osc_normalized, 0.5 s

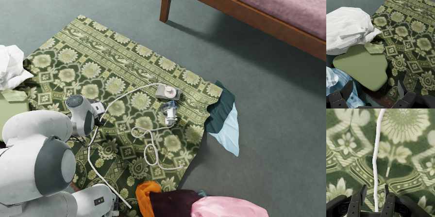R 404 -184 48, 0 -1 -100, -31 -95 1, 41. L 353 275 396, 50 -2 -87, -1 -100 1, 89. Camera 103 -461 1050, 38 -13 -92, -5 -99 12

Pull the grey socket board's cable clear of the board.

[-0.006, 0.009, -0.048, 0.000, 0.000, 0.000, 0.21, 0.000, 0.000, 0.000, 0.000, 0.000, 0.000, -1.00]
